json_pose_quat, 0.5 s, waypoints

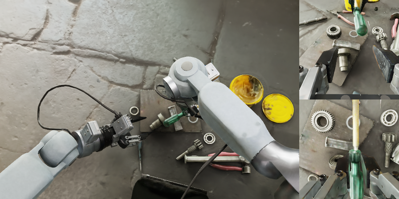R 504 -24 133, 6 -5 -100, -70 -71 0, 17. L 426 81 151, 56 -66 -50, -76 -65 0, 50. Camera 109 -4 1187, 36 9 -93, 24 -97 0
{"right": {"position": [0.504, -0.024, 0.133], "rotation": [0.014, 0.924, -0.379, 0.038], "gripper": 0.017}, "left": {"position": [0.426, 0.081, 0.151], "rotation": [0.210, 0.787, -0.364, 0.452], "gripper": 0.050}}

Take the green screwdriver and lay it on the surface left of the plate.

{"right": {"position": [0.488, 0.000, 0.127], "rotation": [0.016, 0.913, -0.406, 0.035], "gripper": 0.000}, "left": {"position": [0.426, 0.082, 0.151]}}
